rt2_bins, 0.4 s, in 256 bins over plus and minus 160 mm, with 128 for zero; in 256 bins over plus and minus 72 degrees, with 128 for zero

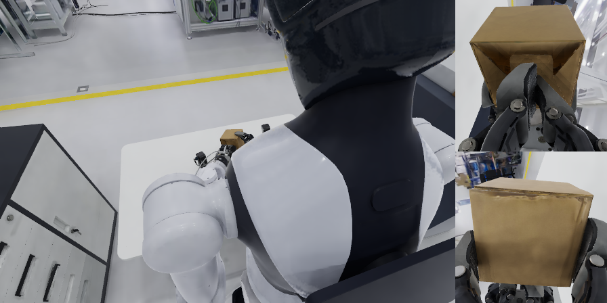R 472 -27 165, 77 57 -30, -26 -15 -95, 88. L 452 12 168, 79 -58 -20, 31 10 95, 0. Camera -165 216 888, 62 -19 -76, -30 -96 0

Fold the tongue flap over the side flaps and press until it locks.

0 128 128 128 128 128 128 73 133 123 126 128 128 128 255
